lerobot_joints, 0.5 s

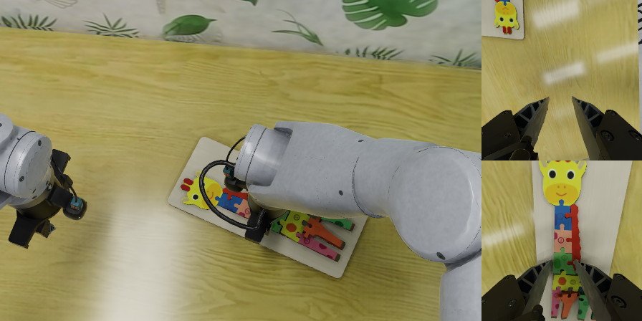R joints 8 -95 -56 -77 106 38 10, 388 15 28, 0 1 -100, 96 -28 0, 36. L joints -13 -13 35 -108 -3 17 -66, 327 337 122, 0 0 -100, -97 23 0, 37. Camera 100 27 1084, 34 4 -94, 11 -99 0
{"right_j1.pos": 8.3, "right_j2.pos": -94.8, "right_j3.pos": -56.5, "right_j4.pos": -76.5, "right_j5.pos": 106.1, "right_j6.pos": 37.9, "right_j7.pos": 9.9, "right_grip.pos": 47, "left_j1.pos": -12.6, "left_j2.pos": -13.4, "left_j3.pos": 35.3, "left_j4.pos": -108.4, "left_j5.pos": -2.9, "left_j6.pos": 16.6, "left_j7.pos": -66.0, "left_grip.pos": 47}

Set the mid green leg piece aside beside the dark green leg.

{"right_j1.pos": 11.4, "right_j2.pos": -92.1, "right_j3.pos": -56.3, "right_j4.pos": -80.8, "right_j5.pos": 107.1, "right_j6.pos": 37.9, "right_j7.pos": 8.4, "right_grip.pos": 31, "left_j1.pos": -12.5, "left_j2.pos": -13.4, "left_j3.pos": 35.3, "left_j4.pos": -108.4, "left_j5.pos": -2.9, "left_j6.pos": 16.6, "left_j7.pos": -66.0, "left_grip.pos": 47}
